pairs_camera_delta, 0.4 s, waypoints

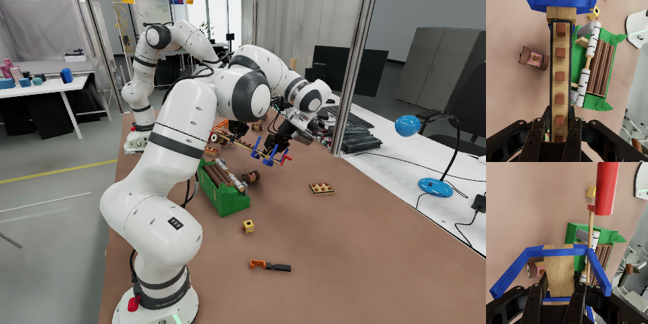R 104 -30 1030, -58 73 36, -65 -15 -75, 42. L -40 -104 1155, -29 96 6, -59 -13 -80, 32. Camera 716, 0 -85 -53

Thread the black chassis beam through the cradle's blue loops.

R: position x=-5 y=-4 z=+5 rotation rx=+0.7 ry=-0.3 rz=+0.4 grip=-38 | L: position x=-6 y=-1 z=+9 rotation rx=+0.9 ry=+0.9 rz=+2.4 grip=-32
